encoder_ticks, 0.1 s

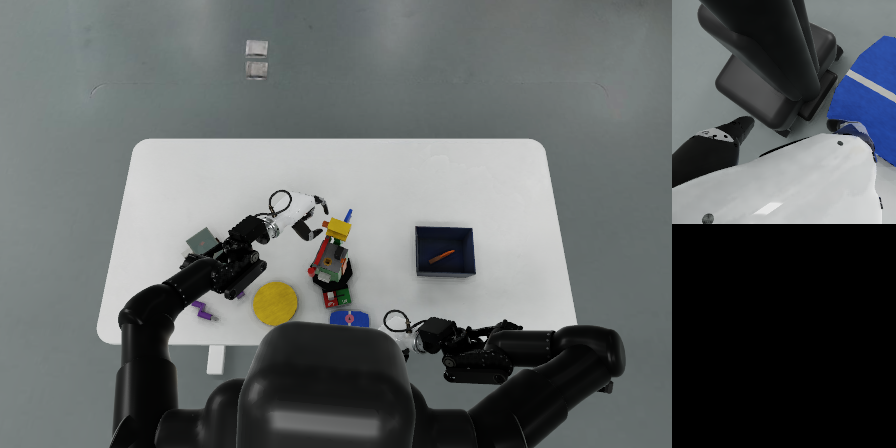R joints 51 -49 -15 117 -91 3 -22, 172 -128 35, -49 33 -81, 81 53 -27, 62, tips -18 107 204, -16 188 217, -32 110 174, -53 115 167, -72 125 156. L joints -59 9 -6 -50 76 8 -2, 496 1 120, -12 -72 -68, 93 -32 17, 39, tips 30 111 190, 32 184 200, 39 126 149, 60 131 142, 82 135 135. Camera 15 -40 1221, 40 1 -92, -2 -100 -2
2625,1495,1881,3377,1007,2082,1800,62,-18,107,204,-16,188,217,-32,110,174,-53,115,167,-72,125,156,1380,2148,1982,1476,2907,2143,2026,39,30,111,190,32,184,200,39,126,149,60,131,142,82,135,135

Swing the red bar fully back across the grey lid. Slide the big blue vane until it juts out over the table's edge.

2698,1598,1905,3365,1030,2175,1736,68,-18,108,204,-16,188,217,-32,110,174,-53,115,167,-72,125,156,1380,2148,1982,1476,2907,2143,2026,38,30,111,190,32,184,200,39,126,149,60,131,142,82,135,135
